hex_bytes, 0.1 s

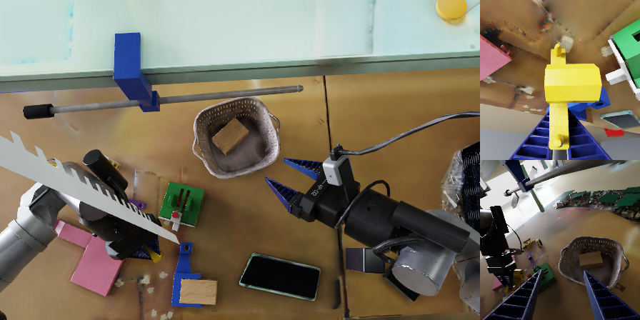R 74 672 145, -77 33 54, 63 35 69, 59. L -203 868 -13, 27 89 -38, 80 1 60, 16. Camera 924, 0 97 24, 100 0 0

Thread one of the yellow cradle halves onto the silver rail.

8008008008008008006AF7E881678C800800800FFF
